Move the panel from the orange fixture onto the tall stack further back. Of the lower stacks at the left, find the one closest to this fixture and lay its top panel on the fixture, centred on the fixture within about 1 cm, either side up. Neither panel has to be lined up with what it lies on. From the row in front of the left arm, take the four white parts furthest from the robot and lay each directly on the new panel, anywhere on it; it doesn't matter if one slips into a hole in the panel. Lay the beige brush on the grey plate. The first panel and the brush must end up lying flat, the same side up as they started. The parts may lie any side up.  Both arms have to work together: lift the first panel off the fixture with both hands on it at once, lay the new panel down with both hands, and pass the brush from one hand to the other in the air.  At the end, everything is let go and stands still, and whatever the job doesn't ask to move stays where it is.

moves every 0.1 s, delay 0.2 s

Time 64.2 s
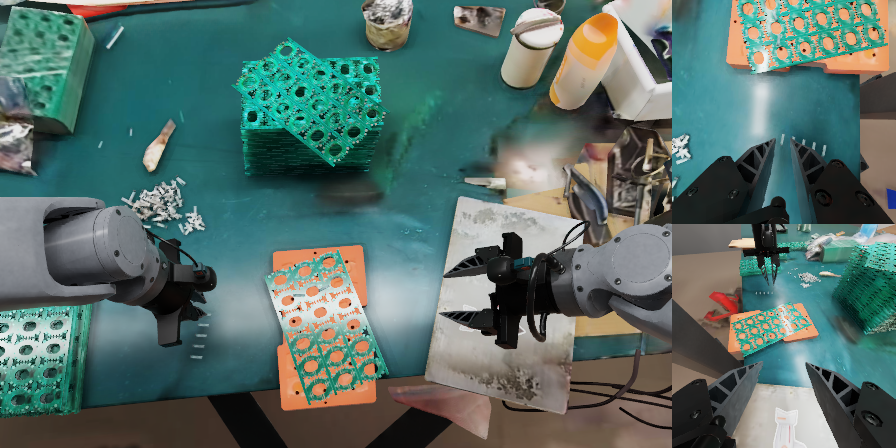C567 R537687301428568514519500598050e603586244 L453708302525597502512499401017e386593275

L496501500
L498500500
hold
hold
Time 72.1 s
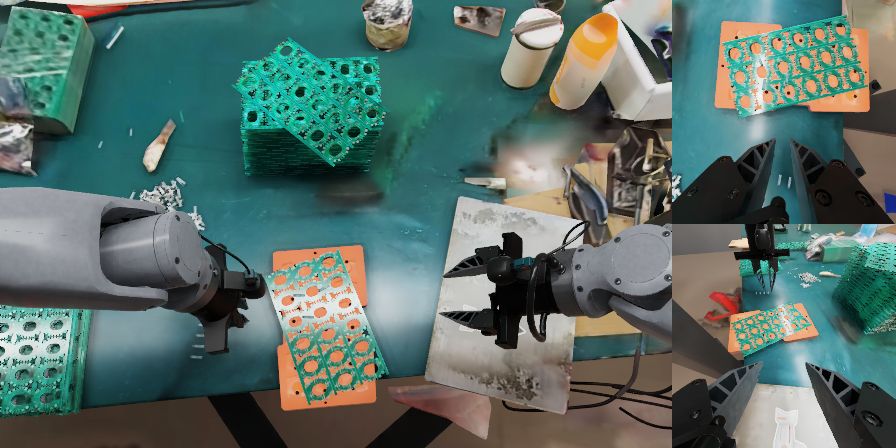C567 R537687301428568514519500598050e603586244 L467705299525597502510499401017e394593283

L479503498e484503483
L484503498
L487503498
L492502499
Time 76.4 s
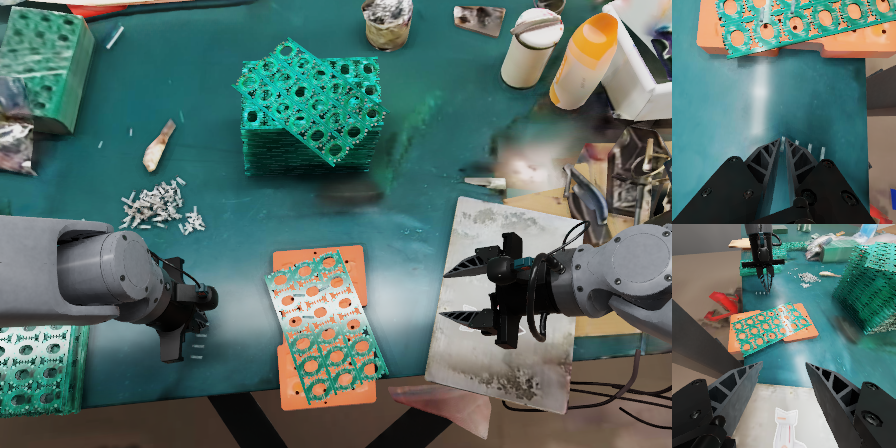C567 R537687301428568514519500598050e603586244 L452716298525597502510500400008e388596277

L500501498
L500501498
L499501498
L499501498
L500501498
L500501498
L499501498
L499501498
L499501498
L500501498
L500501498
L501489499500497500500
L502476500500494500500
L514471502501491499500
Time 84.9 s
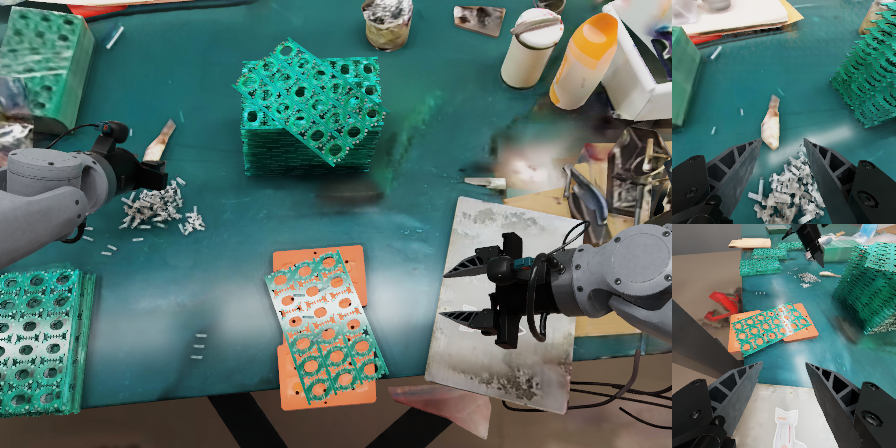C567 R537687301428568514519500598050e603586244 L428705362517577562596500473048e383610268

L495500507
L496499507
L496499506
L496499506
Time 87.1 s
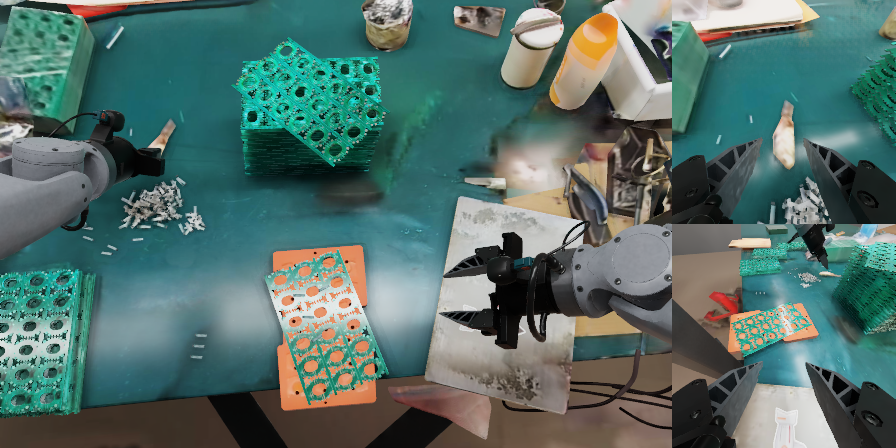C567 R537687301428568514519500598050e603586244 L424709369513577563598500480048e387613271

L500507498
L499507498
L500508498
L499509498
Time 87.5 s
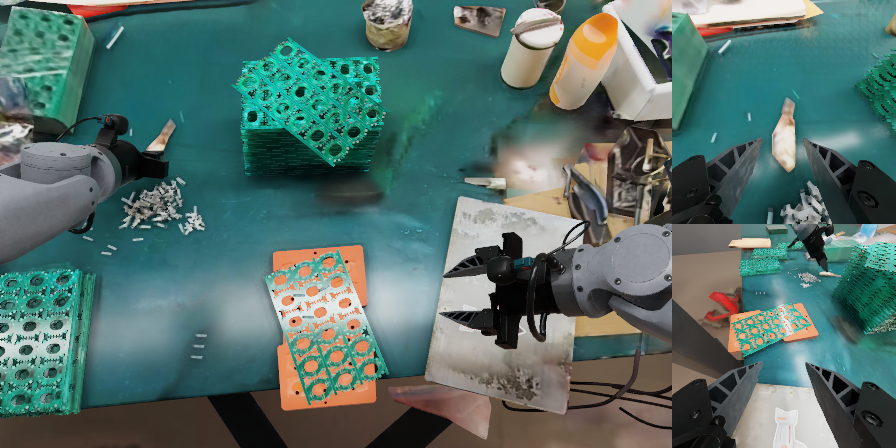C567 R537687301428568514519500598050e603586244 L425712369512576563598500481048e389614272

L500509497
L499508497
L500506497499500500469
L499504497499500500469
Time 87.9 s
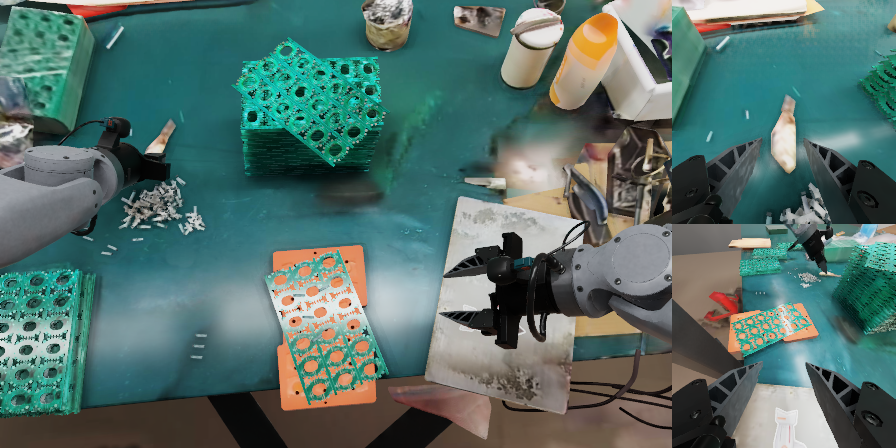C567 R537687301428568514519500598050e603586244 L425714369512576563598500481048e390615273

L500503497499500500481
L500503497
L501503496
L501503496
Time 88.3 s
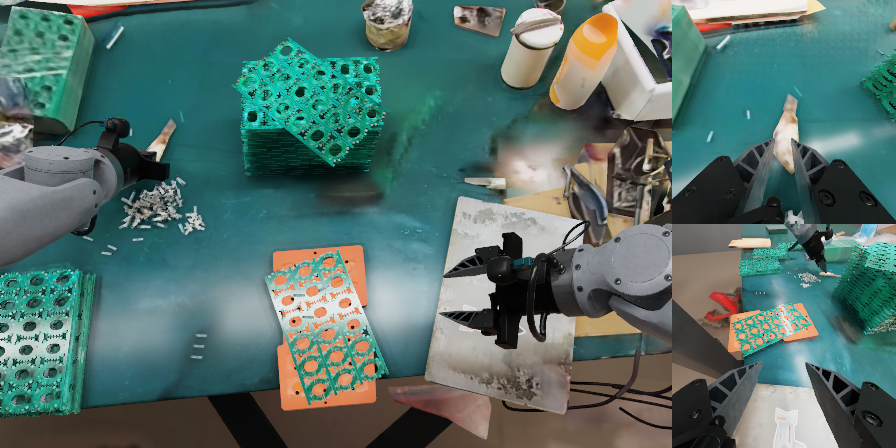C567 R537687301428568514519500598050e603586244 L424714370512576564598500481019e390616273

L501504496
L501504496
L501504496
L501504496
L501504496
L501504496
L501504496
L501504496
L501504496
L502502496499500500530
L502500496499500500530
L500501497499500501519
L500501498
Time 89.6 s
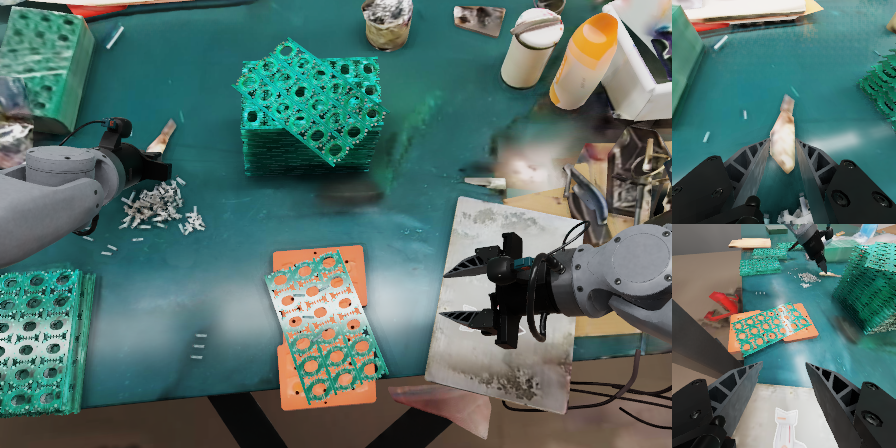C567 R537687301428568514519500598050e603586244 L425714369513576563598500481037e390616273

hold
L501501498
L501501498
L500501498
L500501498
L500501498
L500501498
L499501499
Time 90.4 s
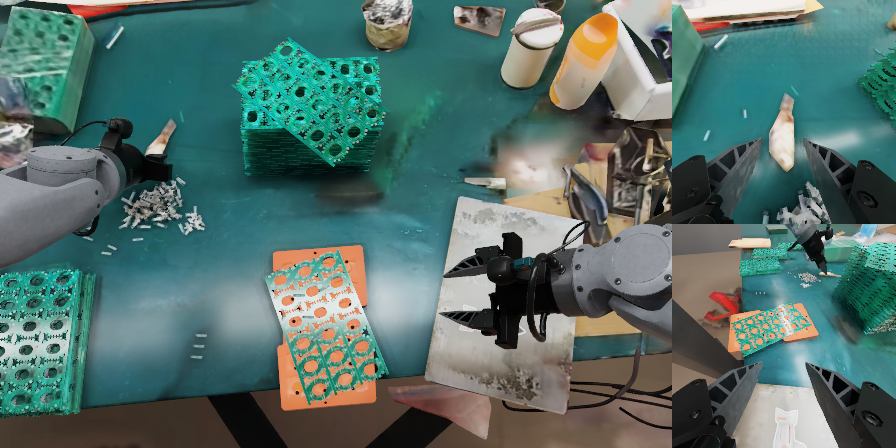C567 R537687301428568514519500598050e603586244 L425714369512577563598500481047e390616273

L499501499
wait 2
L499501499
hold
L499502501
L498504502
L499505501
L501505500
L501505499
L501505499
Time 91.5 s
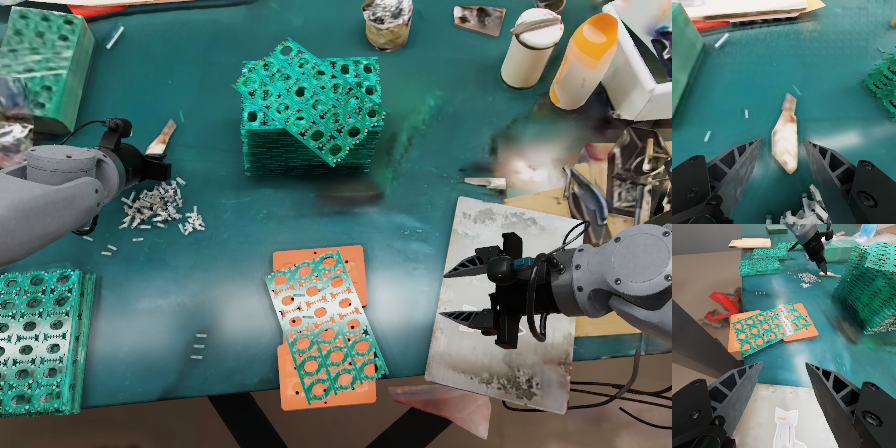C567 R537687301428568514519500598050e603586244 L425715370512577563598500481047e391616273

L500505499
L501505499
L501505499
L501505498
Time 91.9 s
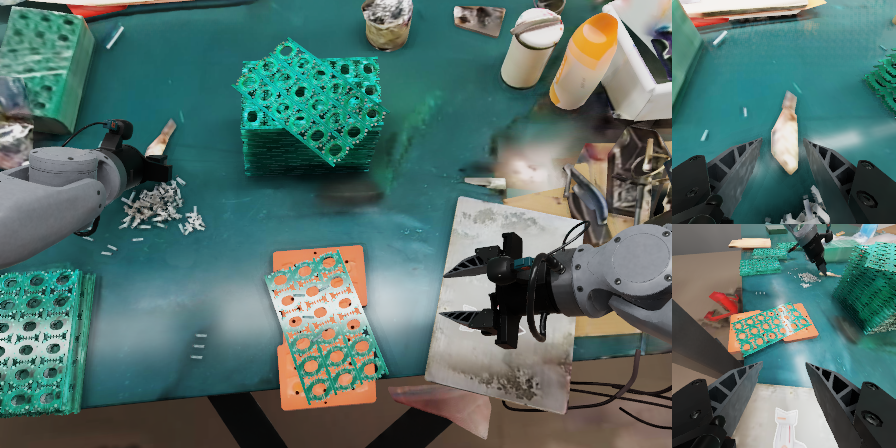C567 R537687301428568514519500598050e603586244 L425716370512577563598500481047e391617274

L501506497
L500500500
L500500500500500500500
hold
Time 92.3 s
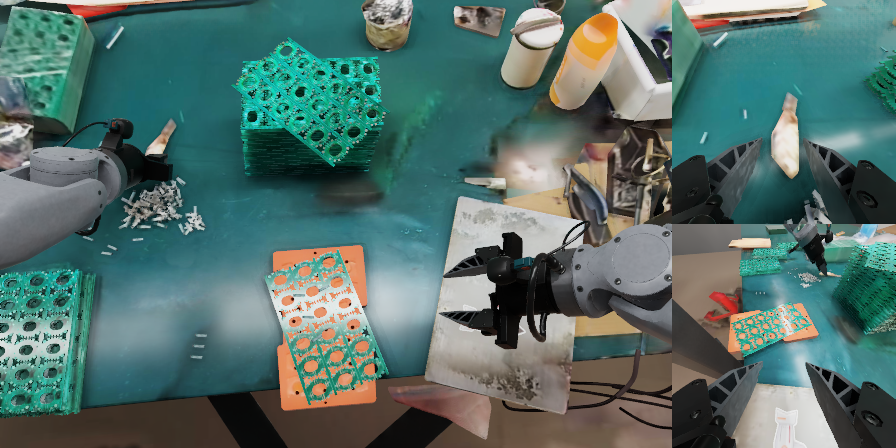C567 R537687301428568514519500598050e603586244 L425716370512576563598500481047e392617274

hold
L500501499500500500468
L500501499500500500468
L500500499500500500480
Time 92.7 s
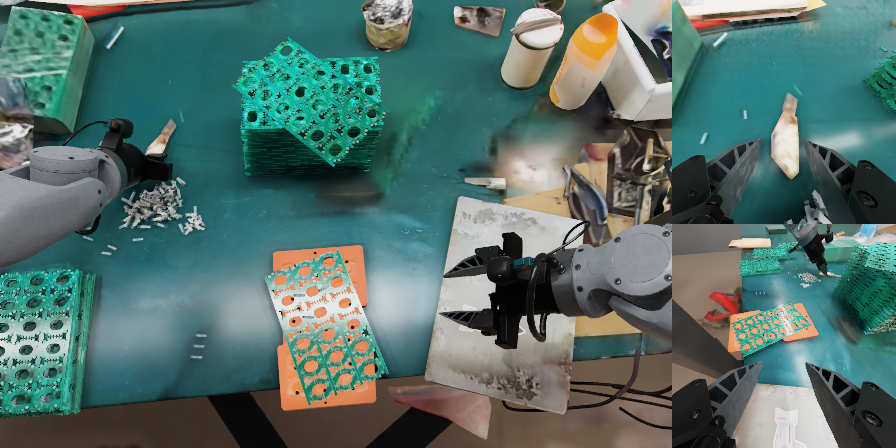C567 R537687301428568514519500598050e603586244 L425716371512576563598500481042e392617274

L500500499500500500483
L500500500500500500483
L500500500500500500483
hold
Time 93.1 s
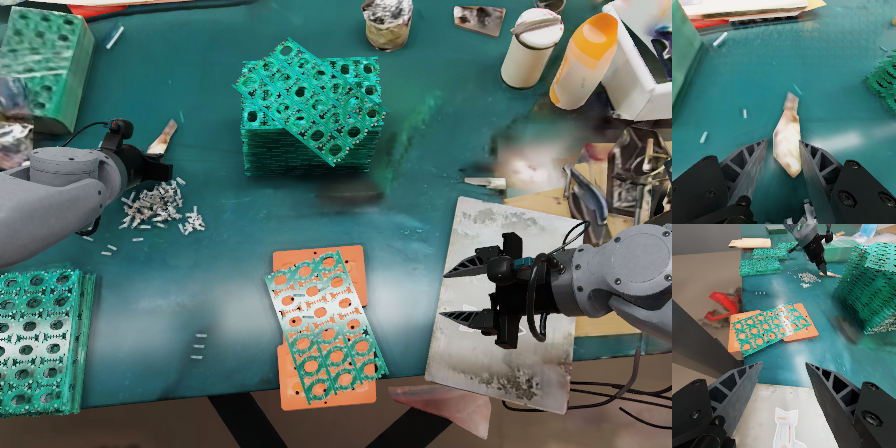C567 R537687301428568514519500598050e603586244 L425716370512576563598500481033e391616274

R498500500 L500488499500504500490
R496501501 L500475499500508500490
R493501502 L497467493501511500490
R491501502 L496467484501513500490
R491501501 L495475482500510500490
R490501501 L495484478500510500490
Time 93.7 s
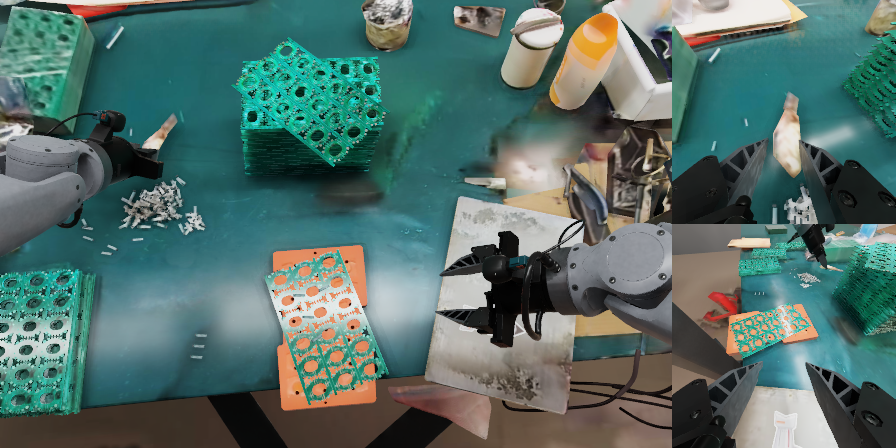C567 R536687302428568514519500598050e603586245 L425707367520576561595500468033e386611270

R488501502 L496490470500513500490
R488501502 L493493470500511500490
R487502501 L493494470500510500490
R487502502 L495494467500511500490
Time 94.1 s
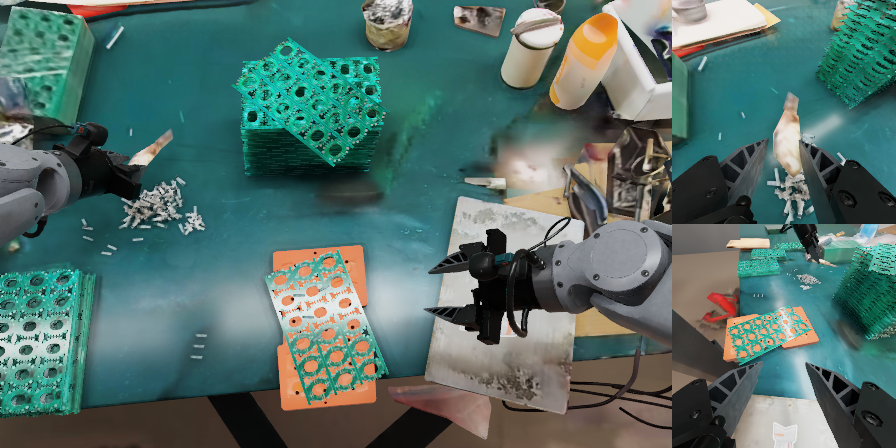C567 R532687303428568514519500598050e602586247 L424701357530577557588500453033e379605263

R485501502 L494495464500511500490e487492474
R490501501 L496496477500507500490e492496482
R489501500 L501497476500508500490
R487502502 L507496470500512499490
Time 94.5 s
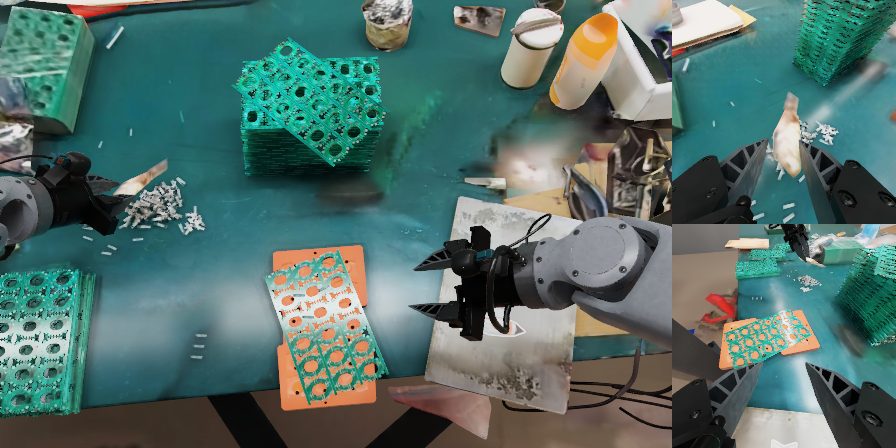C567 R527688304428568514519500598050e600587251 L421699343539577551579501439033e374601253

R484502502 L506497465499512499490
R482502503 L513498468500513500490
R480502503 L521497470500515500490
R484502501 L519498478499512500490
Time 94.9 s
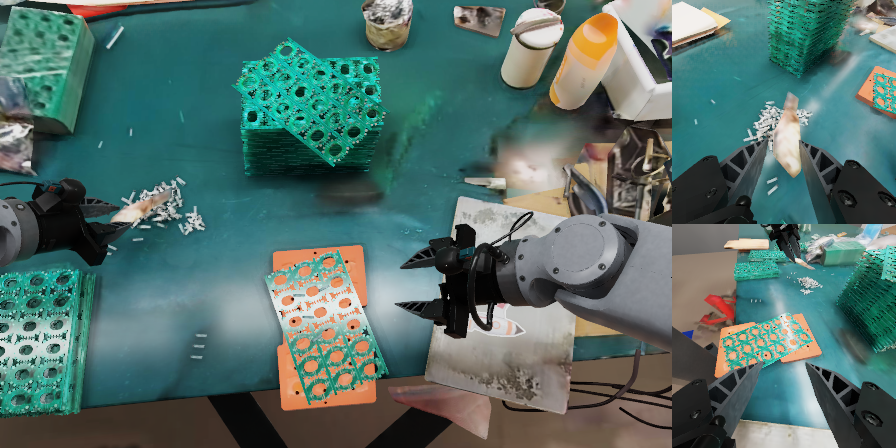C567 R522688305428568514519500598050e599587253 L425698332547576545569500427033e372599248

R485502501 L522499485500511500490
R484502502 L530498487500513500490
R484502502 L531498488500513499490
R485502501 L532498492500511499490
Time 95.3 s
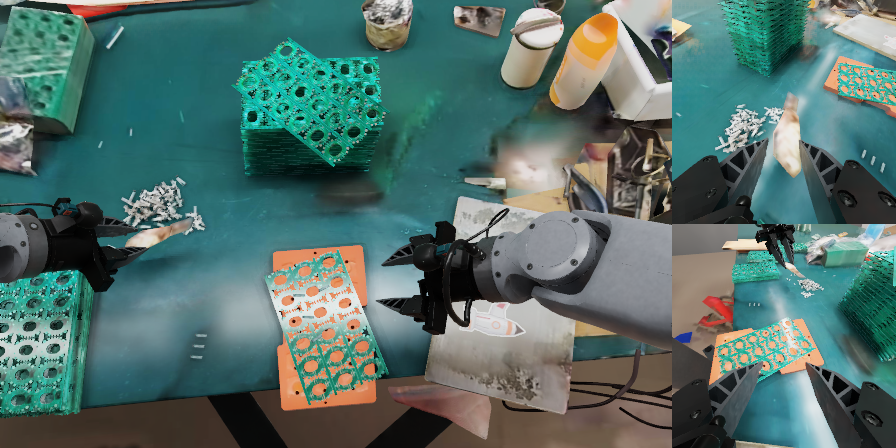C567 R516689306428568514519500598050e596588257 L433698324554577535554501416033e372598247

R486502502 L535499494500511500490
R485502503 L540498493500513500490
R490502501 L527497497501508499490
R491501501 L526497497501508499490e505512508
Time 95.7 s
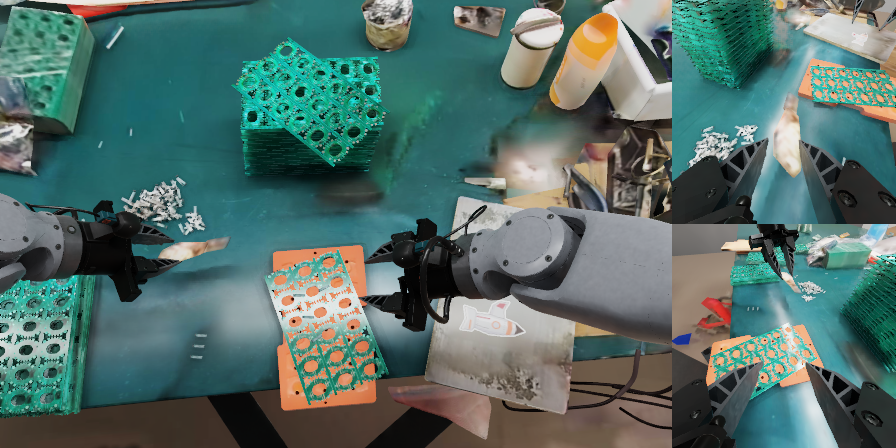C567 R510690307428568514519500598050e594589261 L446698320559577525539500408033e374601252

R490501502 L531499495500510500490e507515511
R487501502 L540500493499512499490
R491502501 L527500495500508499490
R493502501 L525499497501507499490
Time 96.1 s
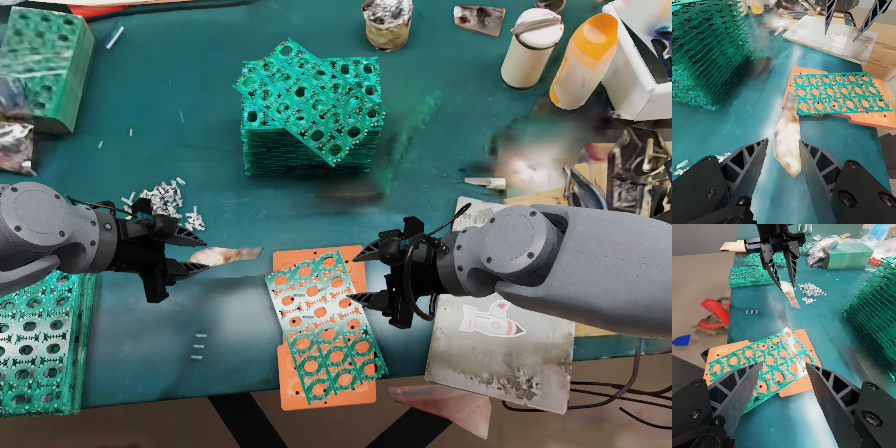C567 R506690308428568514519500598050e592589263 L458697318562577517526500404033e376605256

R493501502 L531498496501510500490
R491501502 L539498494500512500490
R493501501 L526498497500508500490
R495501501 L521499497500507500490
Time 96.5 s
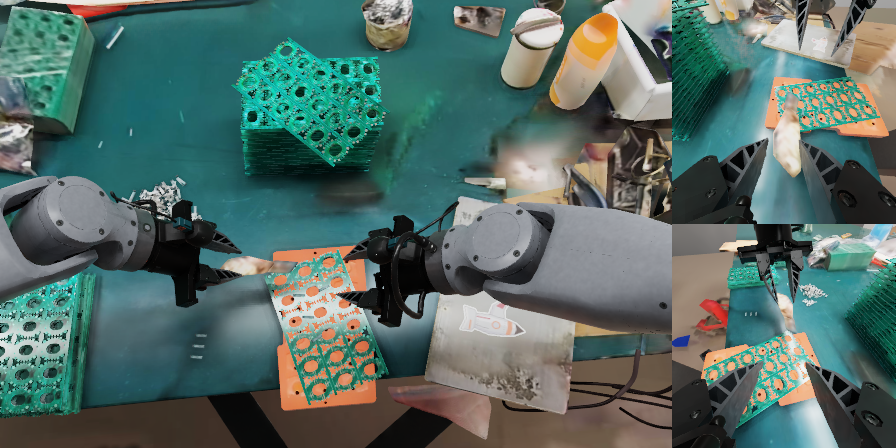C567 R503690309428568514519500598050e590590265 L470697315564577509514500401033e380609262

R496501501 L520500497500507500490
R496501501 L522499497500506500490
R497501501 L518500498500505500490e509510508
R497501501 L514500499500505500490e508509506
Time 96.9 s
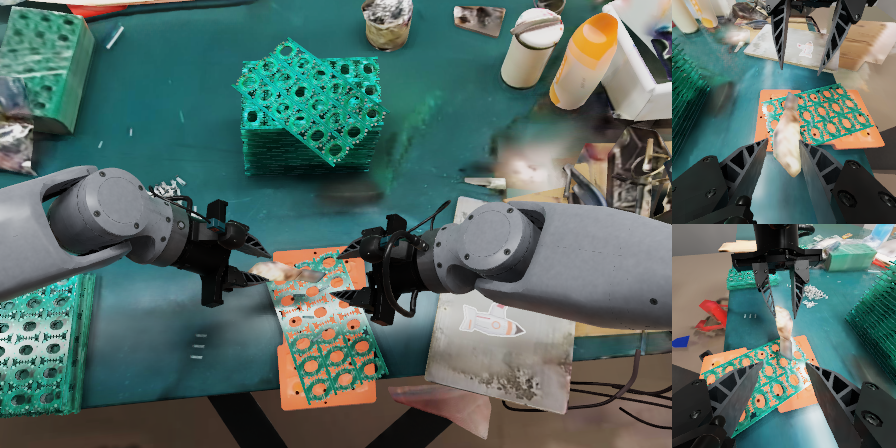C567 R501690309428568514518500598050e589590266 L479697313564576502503500400033e384611268

R498501501 L511500499500503500490
R498500500 L509500499500502500490
R498500500 L508499499500502500490
R498500500 L507499500500502500490
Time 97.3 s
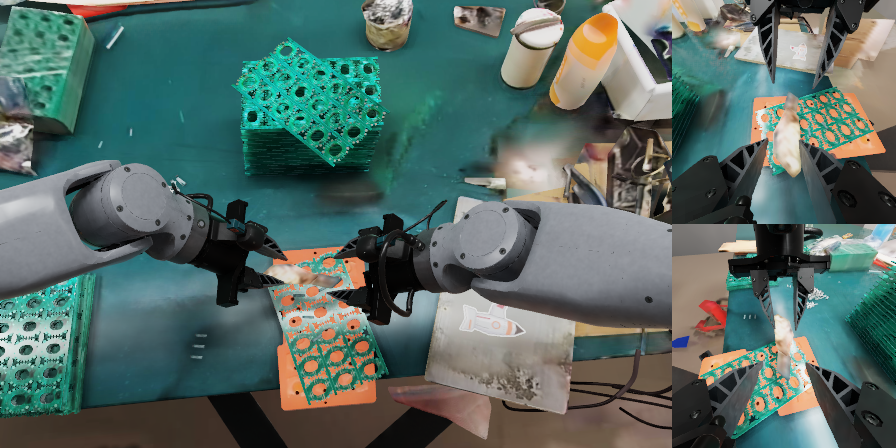C567 R500691309428568514518500598050e589590267 L484697312564577498498500400033e387614270

R498500500 L506499501
R498501500 L506499501501502500490
R498501500 L506499500
L505499500500502500490
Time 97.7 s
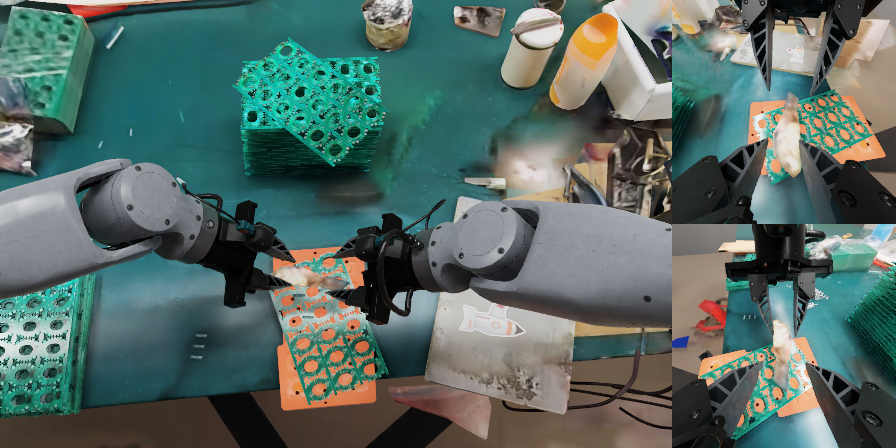C567 R500691309428568514518500598050e588591267 L486697312564576497495500400033e389615272

L502500500
hold
hold
hold
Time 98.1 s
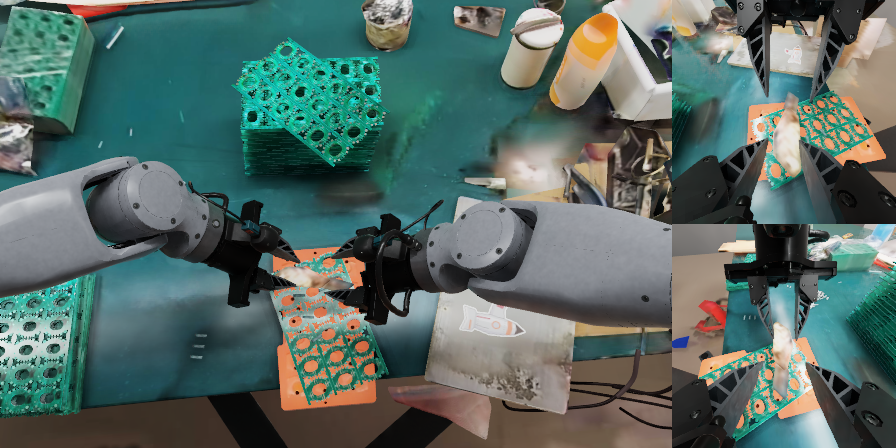C567 R500691309428568514518500598050e588591267 L488697312564577496493500400033e390615273

R495505501
R491509501
R489510500
R493506499
R494505500
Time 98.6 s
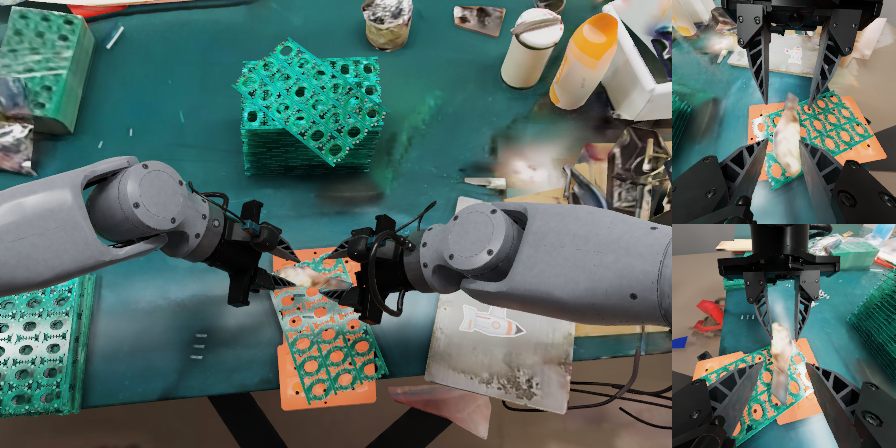C567 R498693310428568514519500598050e587592269 L488697312564577496493500400033e390615273

R495505500
R494504500
R495504500
R495503500
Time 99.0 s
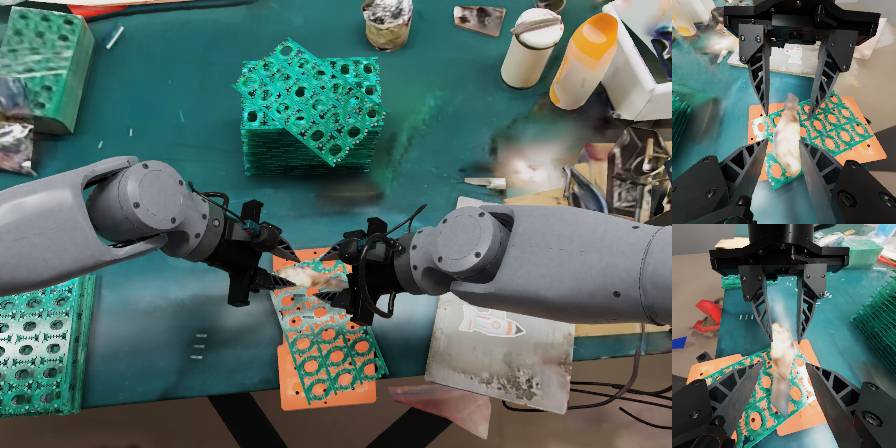C567 R495695310428568514519500598050e585594270 L488697312564577496493500400033e390615273

R495504500
R496503500
R498502500500500500466
R499500500500500500466
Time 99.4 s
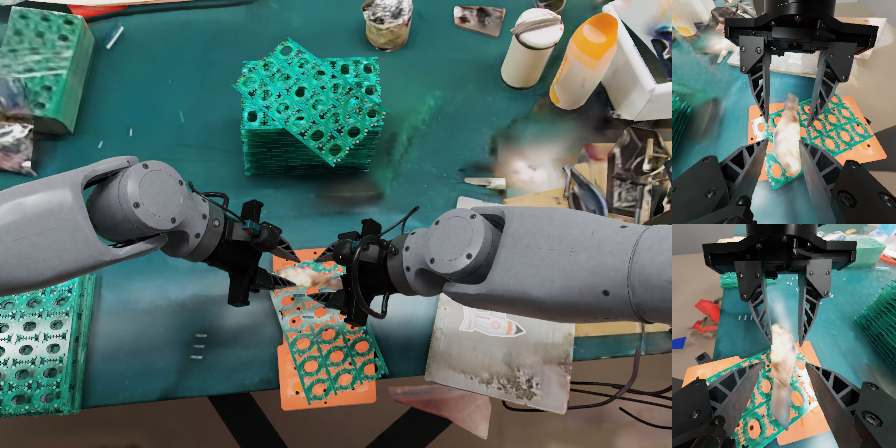C567 R494697310428568514519500598050e583595271 L488697312564577496493500400033e390615273

R499500500500500500479
R499500499500499500488
R499500499500499500488
R499500499500499500488
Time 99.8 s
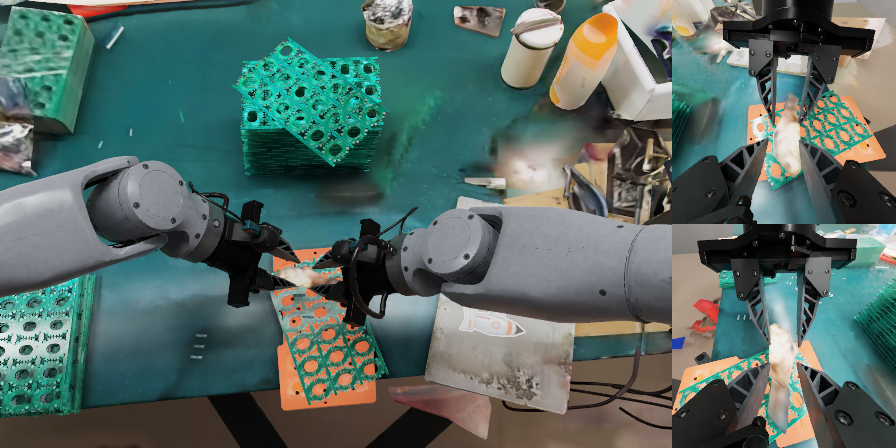C567 R493697311428568514519500598029e583596272 L488697312564577495493500400033e390615273

hold
hold
R499499498
R499499498
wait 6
L500500501500500500517
L500500501500500500517
L500500501500500500513
R502501504
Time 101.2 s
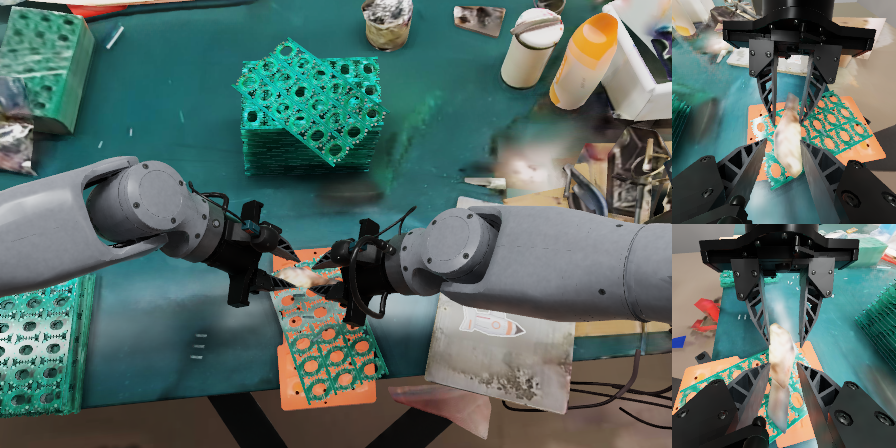C567 R493697310428568513518500598029e583595272 L488697312564577495493500400042e390615273

R502501504
R501501502
R501501502
R514501501 L494493500
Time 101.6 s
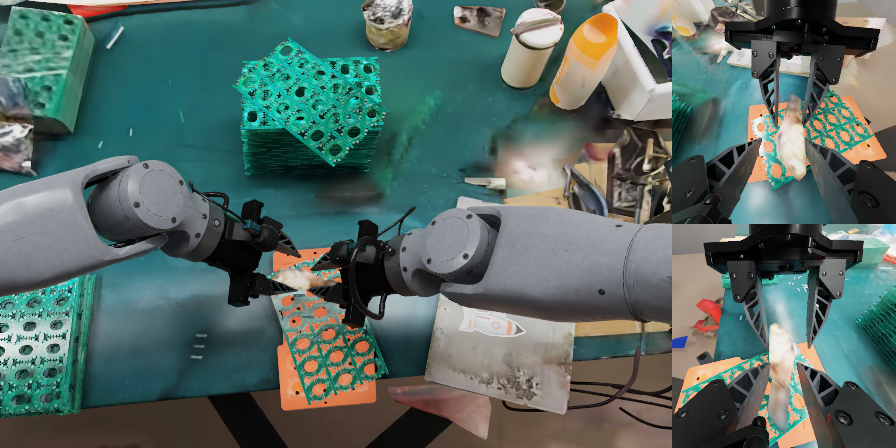C567 R493697310428568513518500598029e583595272 L488697312564577495493500400049e389615273

R527501500 L488486500
R538502501 L479484502
R540502502 L474485501
R541502502 L473486501
R541502502 L474490501
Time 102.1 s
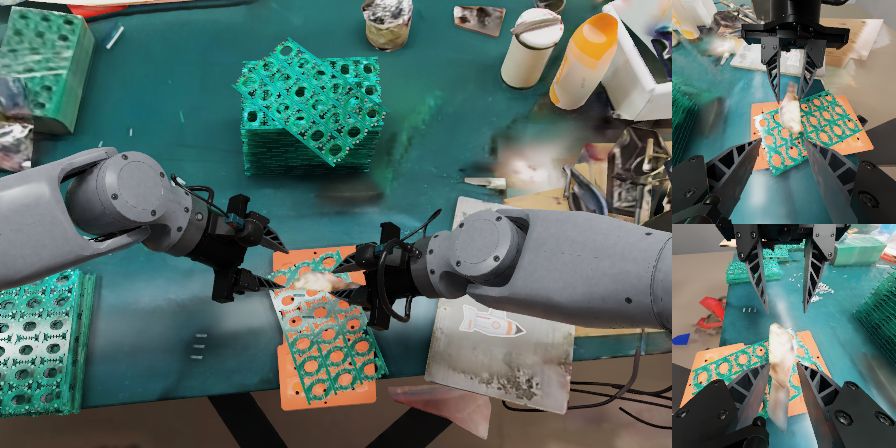C567 R502697309428568512517500599029e587594268 L482692312564576495492500400049e386612270

R541503503 L473494500
R541503503 L472495500
R527502502 L482497500
R527502502 L489498500
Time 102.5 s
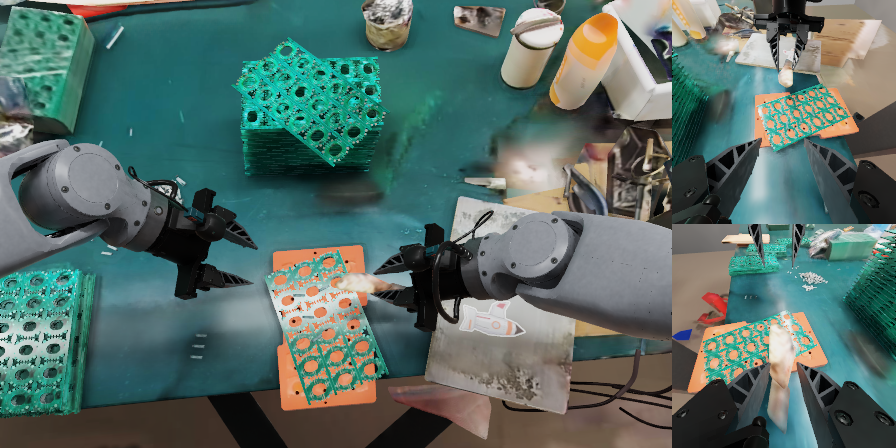C567 R517698308428568512517500599029e592593262 L472689312564576495492500400049e381608265

R533502501 L490498499
R542505502 L487498500
R527503502 L491499500
R527503502 L496500501
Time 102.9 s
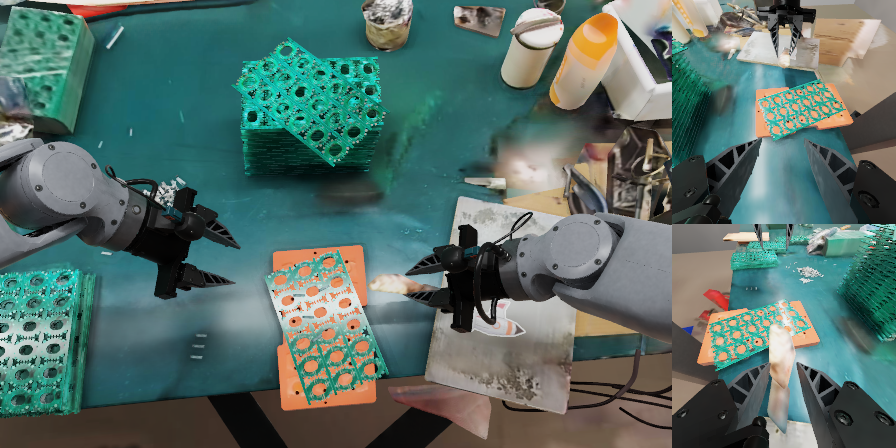C567 R530698308428568512517500599029e596593258 L466687311564576495492500400049e379606262

R533503500
R542505501e508506486
R527504500e506505490
R526504501
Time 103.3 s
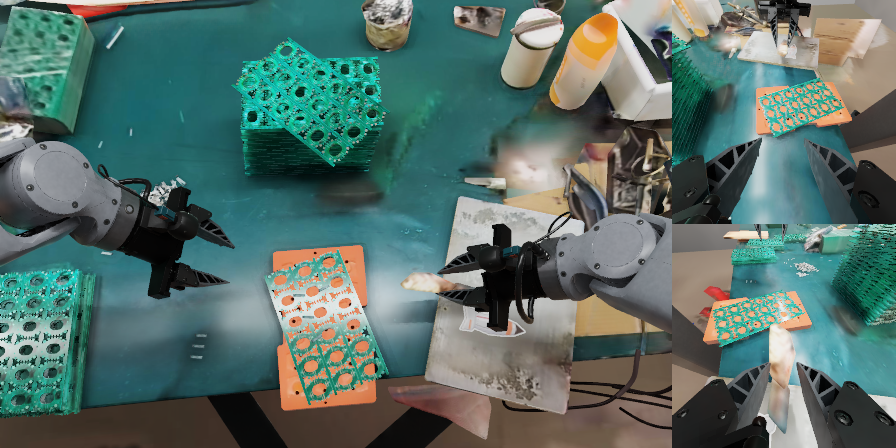C567 R542699308428568512516500599029e598594255 L466687312564576495493500400049e378605261

R532503499
R541505500
R527504500
R525507500
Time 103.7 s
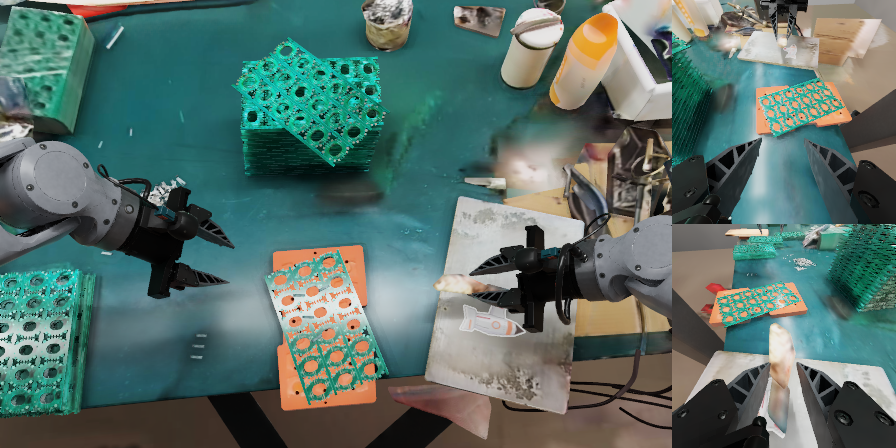C567 R551700309428568512517500599029e599595253 L466687312564576495493500400049e378605261

R526508499
R524509500
R515512500
R511514500
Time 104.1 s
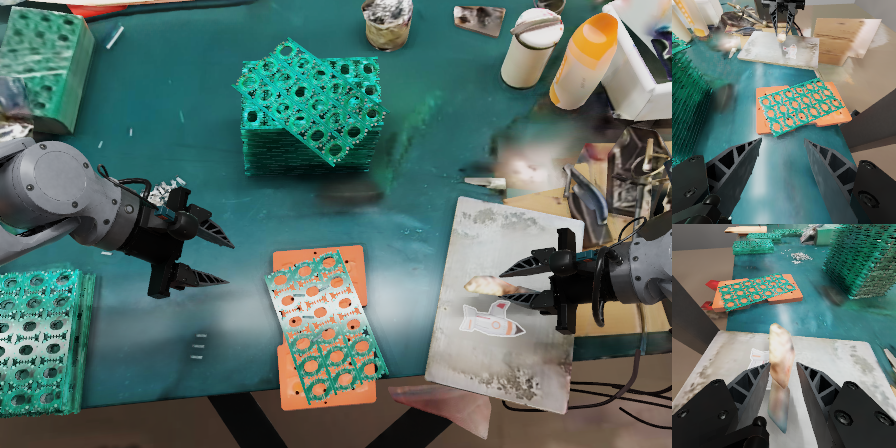C567 R562702308428568513517500598029e599598252 L466687312564576495493500400049e378605261

R509515499
R507512499
R504510500
R502509500
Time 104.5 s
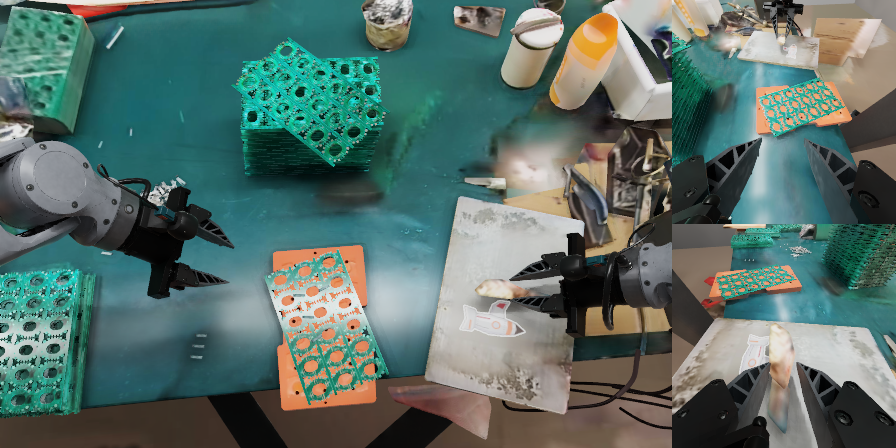C567 R566707308428568513518500598029e597602254 L466687312564576495493500400049e378605261

R500508500
R501507500
R501507500
R501507500
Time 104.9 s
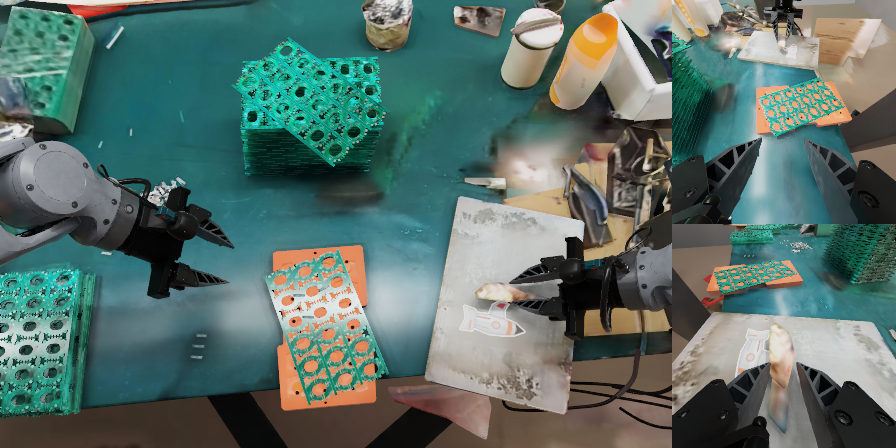C567 R566709308428568513518500598029e596605255 L466687312564577495493500400049e378605261

R501507500
R501505501
R501502500
Re502502496
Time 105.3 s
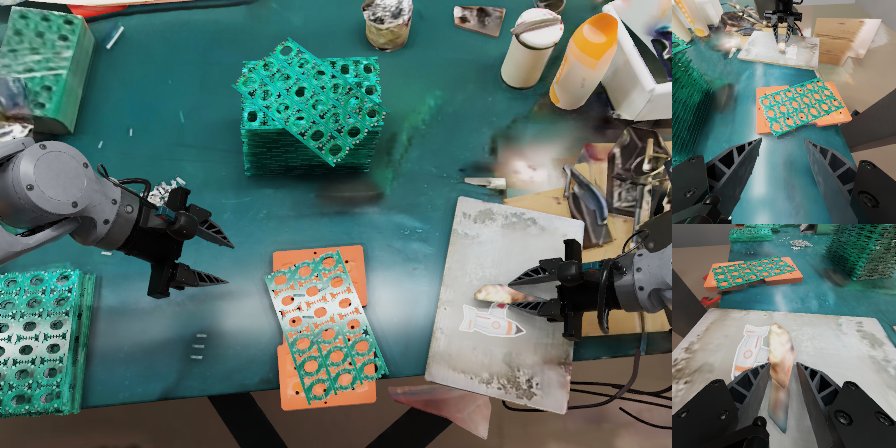C567 R567711308428568513518500598029e595606256 L466687312564577495493500400049e378605261

hold
hold
R502502499
R501501499
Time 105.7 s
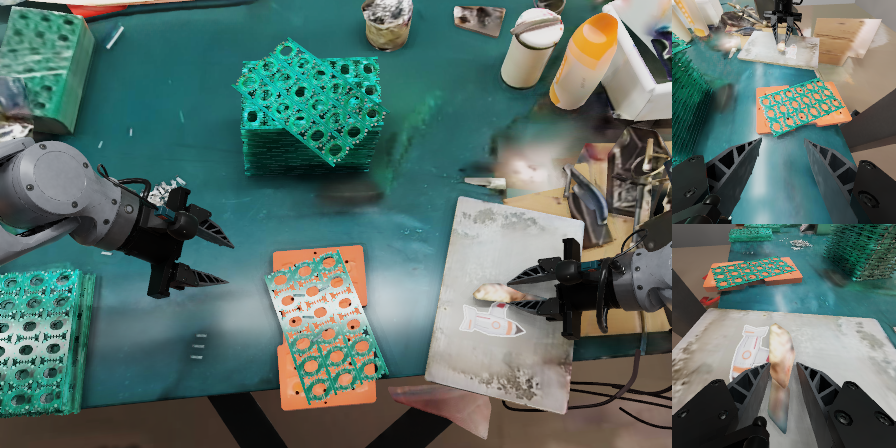C567 R566711309428568513517499598029e596607255 L466687312564577495493500400049e378605261

hold
hold
R502500501
R502500501
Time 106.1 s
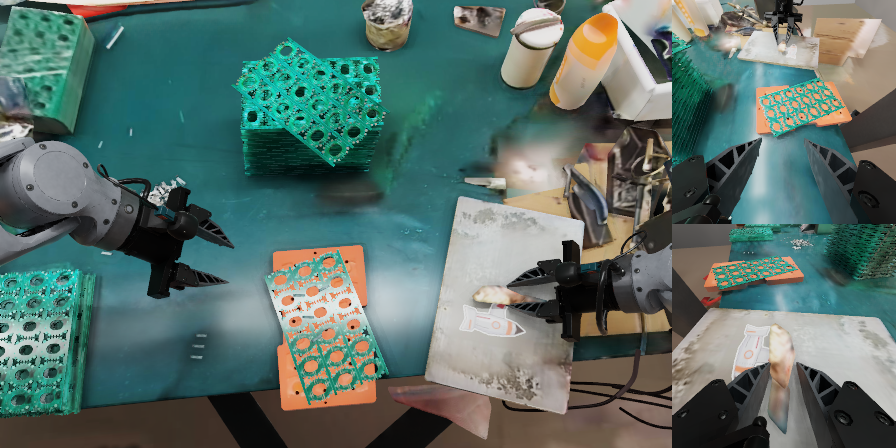C567 R566712308428568513517500598029e596607255 L466687312564577495493500400049e378605261

R502501501
R502501501
R501501501500501500521
R499501500500500500521
R500501500500500500514
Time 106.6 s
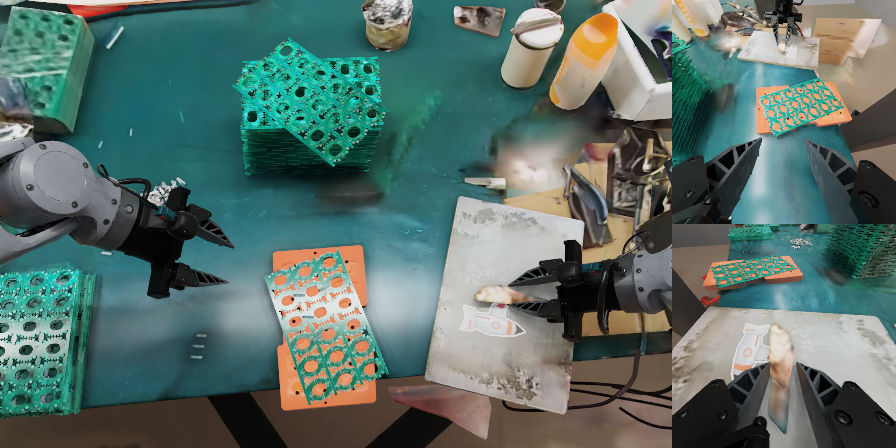C567 R567712308428568513518500598031e596607255 L466687312564577495493500400049e378605261

hold
hold
hold
hold
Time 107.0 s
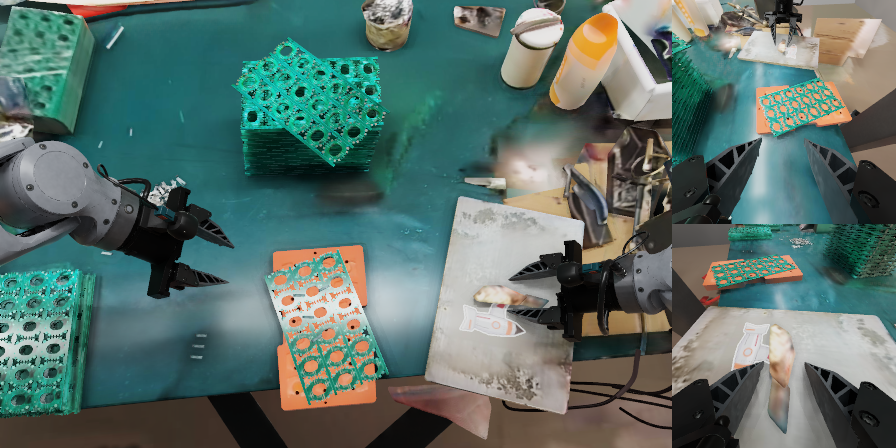C567 R567712308428568513518500598048e596607255 L466687312564577495493500400049e378605261

R504489499
R509477498
R515462499
R517453500
R513459502
R510468503
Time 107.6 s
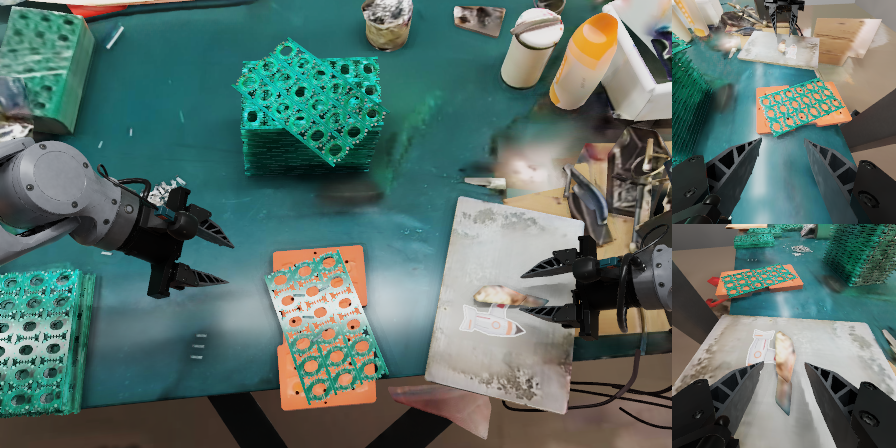C567 R571700307428569512517501599048e600600250 L466687312564577495493500400049e378605261

R505484501
R503494501
hold
hold
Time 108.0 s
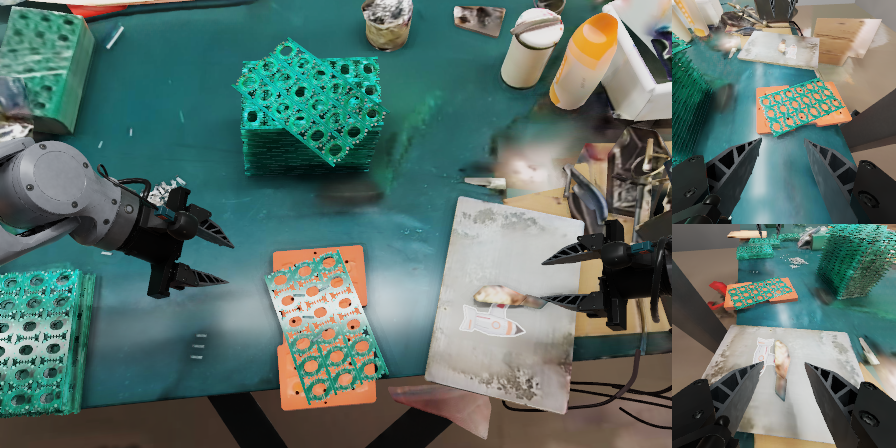C567 R573692307428568513518500598048e603595246 L466687312564577495493500400049e378605261

hold
hold
hold
hold
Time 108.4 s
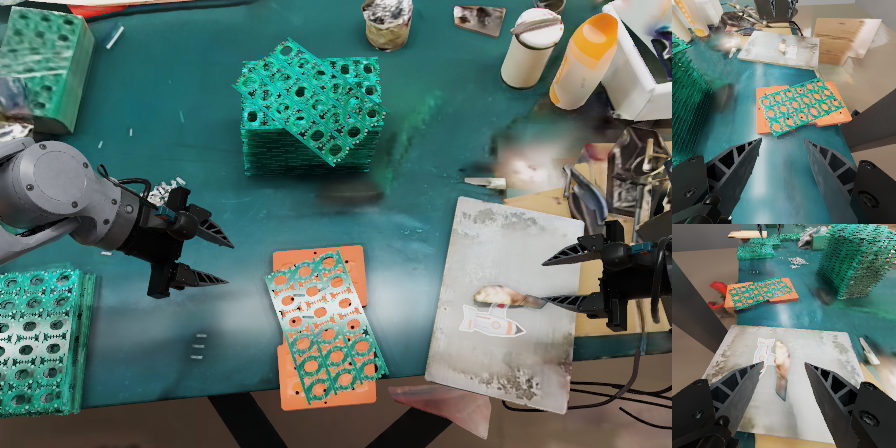C567 R573692307428568513518500598048e603595246 L466687312564577495493500400049e378605261

hold
hold
hold
hold
